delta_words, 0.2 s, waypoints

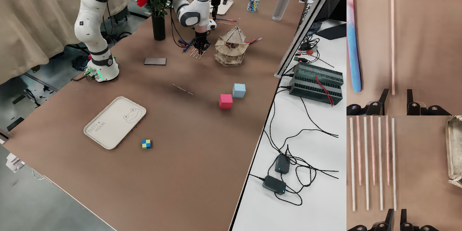R 173 797 1109, 9 99 7, 87 -4 -48, 13. L 335 825 1609, 7 100 -5, -33 -3 -94, 27. Camera 858, -2 81 58, 100 2 0

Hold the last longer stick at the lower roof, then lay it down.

R left 7 up 6 near 4 tipleft 1 L right 11 down 17 away 4 tipaway 1 tipright 2 close 1
